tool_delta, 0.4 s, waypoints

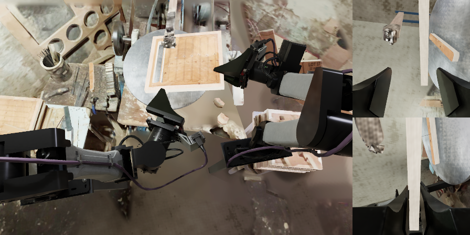R 129 611 334, -87 24 43, 16 96 -22, 15. L -30 596 230, 40 10 91, 10 98 -15, 71. Camera 716, 0 96 29, 100 0 0

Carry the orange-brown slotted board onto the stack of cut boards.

R502477499507495496485 L500500500500500500501
